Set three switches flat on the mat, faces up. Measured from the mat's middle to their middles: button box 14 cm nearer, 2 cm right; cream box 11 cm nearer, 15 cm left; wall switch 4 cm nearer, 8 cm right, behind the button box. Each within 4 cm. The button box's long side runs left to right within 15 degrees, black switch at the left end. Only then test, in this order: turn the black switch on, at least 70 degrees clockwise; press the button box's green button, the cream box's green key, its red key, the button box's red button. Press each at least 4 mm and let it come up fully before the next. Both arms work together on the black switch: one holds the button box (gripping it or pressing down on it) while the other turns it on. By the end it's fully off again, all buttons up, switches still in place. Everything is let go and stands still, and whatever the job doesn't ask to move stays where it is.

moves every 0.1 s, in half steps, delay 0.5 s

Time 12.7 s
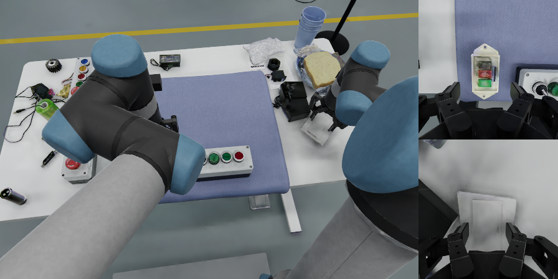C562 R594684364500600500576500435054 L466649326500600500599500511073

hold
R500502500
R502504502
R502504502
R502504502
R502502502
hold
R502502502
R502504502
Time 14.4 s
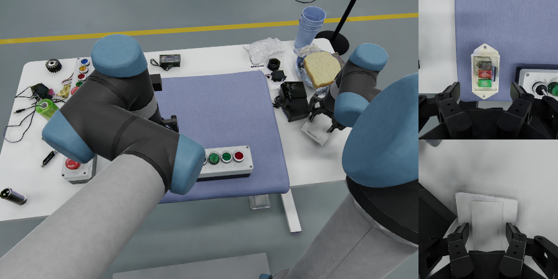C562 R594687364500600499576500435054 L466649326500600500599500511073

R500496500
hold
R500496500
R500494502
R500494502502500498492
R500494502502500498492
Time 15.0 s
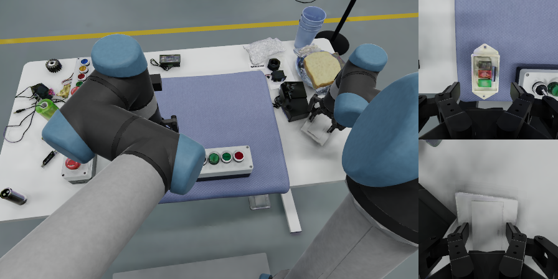C562 R594687364500600500576500435054 L466649326500600500599500511073

R500496500502500500489
hold
R500496500500500500490
R500496500500500500493
R500496500500500500483
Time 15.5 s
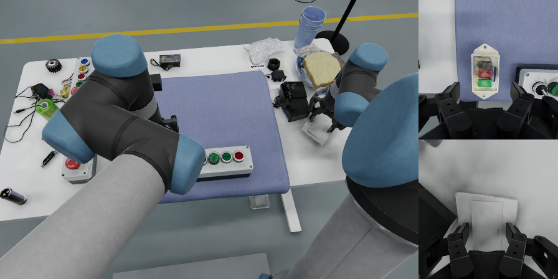C562 R594686364500600500576500435047 L466649326500600500599500511073

R500496502500500500484
R500496500500500500484
R500498500500500500484
hold
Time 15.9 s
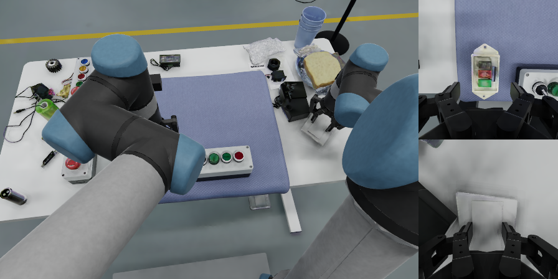C562 R594686364500600500576500435042 L466649326500600500599500511073

hold
R500484500
R500468500
R498428502
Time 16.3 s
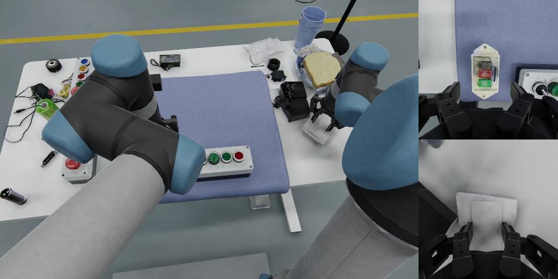C562 R594685364500600500576500435042 L466649326500600500599500511073

R496398502
R446404494500516500490
R399430485500530500490
R358472478500544500490
R352490478500544500490
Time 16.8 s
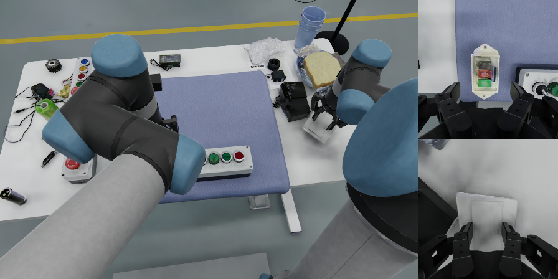C562 R594680364500600500576500435042 L466649326500600500599500511073

R346506475500546500490
R346506475500544500490
R346506475500546500490
R346506477500546500490
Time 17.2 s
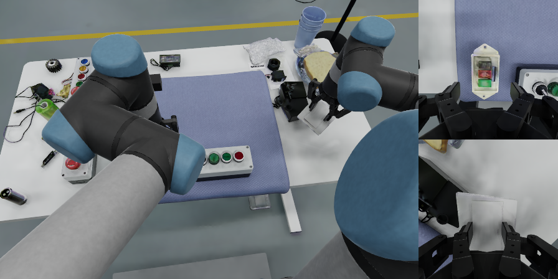C562 R582667363500600500568500426042 L466649326500600500599500511073

R350506476500544500490
R354508476500542500490
R393514482500532500490
R429520490500522500490
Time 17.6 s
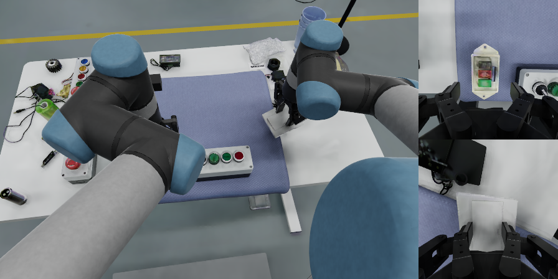C562 R551667358500600500540500408042 L466649326500600500599500511073

R470516497500508500490
R486510498
hold
hold
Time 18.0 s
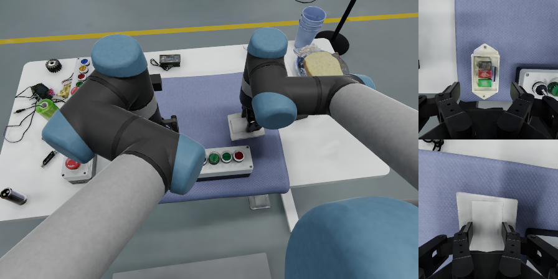C562 R528668354500600500517500401042 L466649326500600500599500511073

hold
hold
hold
hold
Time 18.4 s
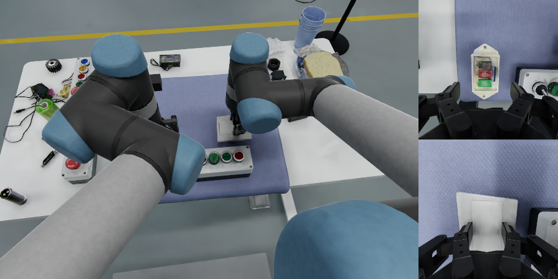C562 R521670353500600500511500401042 L466649326500600500599500511073

hold
R500510500
R500522500
R500526500
R500524498
R500514498498500500514 L518500498500488500460
R500506498498500500513 L537498496500476500460
R502488498498500500513 L575496492500448500460
R502474498500500500506 L600494489500430500470
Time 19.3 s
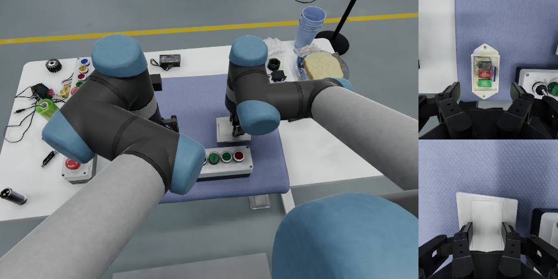C562 R521672353500600500511501401042 L466649326500600500599500511073

R508434499 L618494487500418500485
R514406500 L616494489500420500494
R525406458498502522531 L589498492498438500500
R533430415497502546531 L563500495498456502500
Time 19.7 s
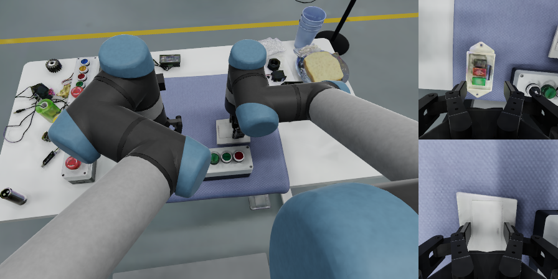C562 R521674353500600500511500401055 L472649325500600500597500525038

R535468379495504566530 L528502497498482502500
R534492375494502570518 L512502499500492502500
R525506400494502554506
R520504428498502540500
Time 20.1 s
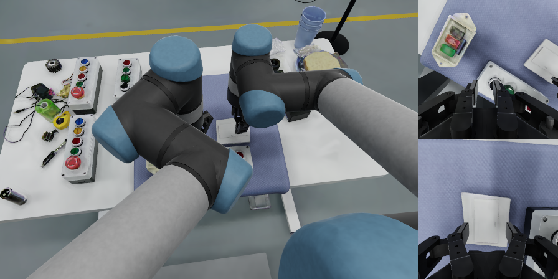C562 R523663352499600499511499401054 L491647323501600500576499565024

R510502467498502518500
R506500485499500508500
hold
hold
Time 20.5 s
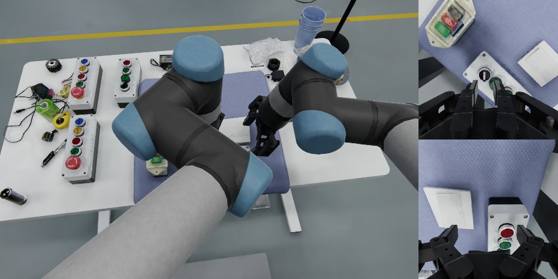C562 R528658332461592496510500400085 L497647323500600500567500574024

hold
hold
R494514499 L500516500500502500500
R486528498 L500532500
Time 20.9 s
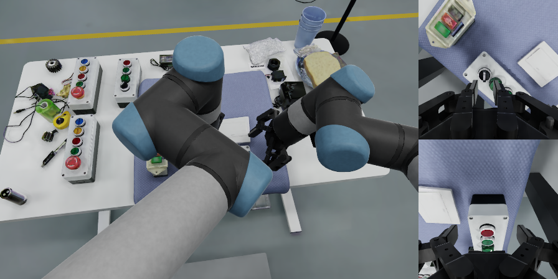C562 R530658326450587495509500400085 L497647323500600500567500574024

R478544496 L498544500
R474548495 L498546498500502500500
R474546495 L498542498
R476540495 L500536500
R486524496500498500462 L500520500500500500491
R494512497500498500462 L500508500500500500491
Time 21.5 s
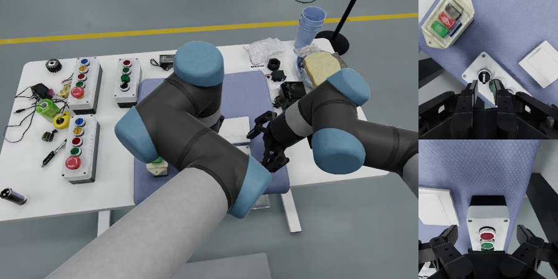C562 R529661326451587495509500400085 L497651323500600500567500574024

R498502498500498500462 L498500498500500500478
R498502498498500500477 L500498500500500500485
R498502498498500500479 L500498500500500500487
R500500500500500500500 L500500500
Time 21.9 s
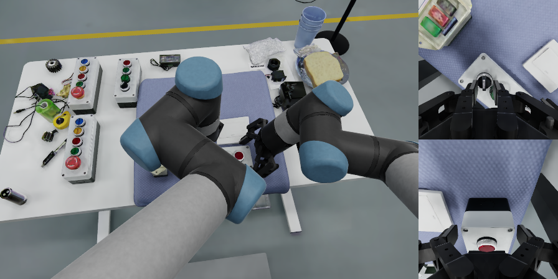C562 R525668325451587495510500400085 L497658323500600500568500573023

L500500500
R500500502500500500514 L498496498
L498496498500500500514
hold
